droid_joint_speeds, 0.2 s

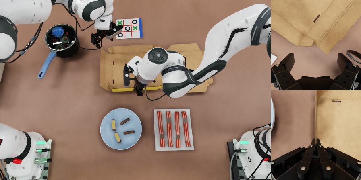R joints 15 42 43 -119 -51 156 0, 288 27 31, 2 24 -97, 100 5 4, 4. L joints -14 37 -23 -97 17 119 93, 523 190 87, -15 12 -98, -67 72 19, 86. Camera -108 16 1032, 36 1 -93, 0 -100 -1

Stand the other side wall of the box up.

[0.00, 0.00, 0.00, 0.00, 0.00, 0.00, 0.00, 1.00, 0.02, 0.01, -0.02, 0.01, 0.02, -0.02, -0.01, 0.02]
